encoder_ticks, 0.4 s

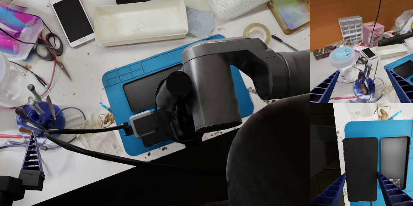R joints -54 -25 67 -110 -50 88 -100, 230 22 53, -3 21 -98, 99 13 -1, 68. L joints 65 47 12 -136 10 -16 61, 246 322 221, 93 -26 -28, -27 -96 -1, 103. Camera 128 84 863, 18 -4 -98, -21 -98 0
1438,1762,2807,793,1480,3054,913,68,2786,2587,2181,505,2158,1868,2738,103

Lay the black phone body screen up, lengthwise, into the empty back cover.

1410,1734,2766,859,1432,3029,826,50,2786,2587,2181,505,2158,1868,2738,103
